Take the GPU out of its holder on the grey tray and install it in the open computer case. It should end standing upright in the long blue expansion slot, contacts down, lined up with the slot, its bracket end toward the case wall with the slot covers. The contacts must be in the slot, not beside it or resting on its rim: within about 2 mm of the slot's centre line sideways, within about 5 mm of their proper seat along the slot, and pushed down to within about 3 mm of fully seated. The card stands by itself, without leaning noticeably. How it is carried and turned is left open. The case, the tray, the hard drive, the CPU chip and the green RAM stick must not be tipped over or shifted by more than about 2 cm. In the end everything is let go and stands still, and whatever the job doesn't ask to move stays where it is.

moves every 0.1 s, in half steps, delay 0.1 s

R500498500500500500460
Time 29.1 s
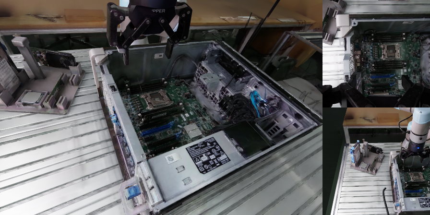C548 R500552325501600508592496540090

R500498500500500500460
R500498500500500500460
R500498500500500500461
R500498500500500500478
R500498500500500500483
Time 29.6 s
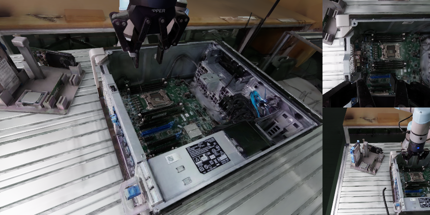C548 R500552325501600508592496540034

hold
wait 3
R498500499
R491500500498498499500
R479500501497494501500
R470502502496490500500
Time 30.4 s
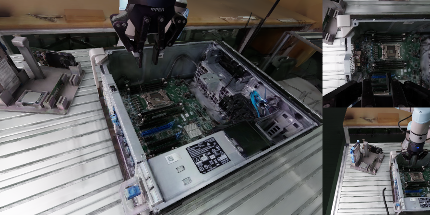C548 R498551325501600507591496541031

R460504504497486501500
R452504507496484500500
R444504507495480502500
R436504510494478504500
R430506514494476504500
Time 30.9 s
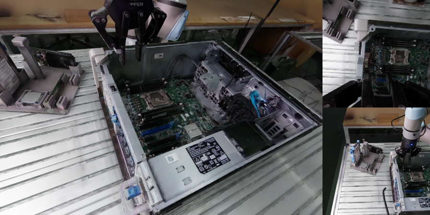C548 R487552326499600503585499553031

R424506517494474504500
R421506522493472505500
R419506526495470506500
R416508531494470508500
R416508533495468509500
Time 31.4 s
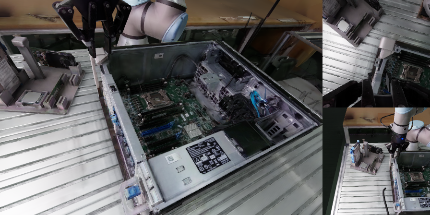C548 R469553331495600498571505570031

R417510538496468512500
R417510543499466511500
R419512548499466511500
R421510549501466512500
R426512552502468514500
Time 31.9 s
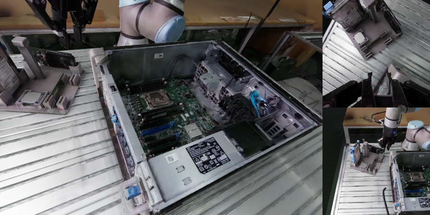C548 R451555341488599493549512586031

R430512554503468515500
R435512557504468513500
R439512557507470513500
R444512557507472513500
R449514555509474514500
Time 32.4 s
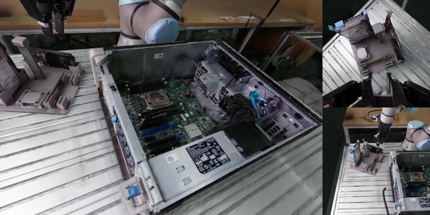C548 R436557353479597493526512596031

R455512553510474512500
R460512551511476510500
R464510549509478509500
R471510544509480509500
R475510539508484506500
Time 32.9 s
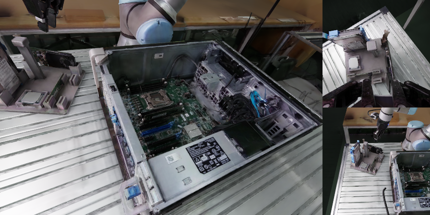C548 R427559364472596495507507600031

R481510533508486506500
R484508528506490505500
R490506520504492505500
R494504512504496502500
R497504505
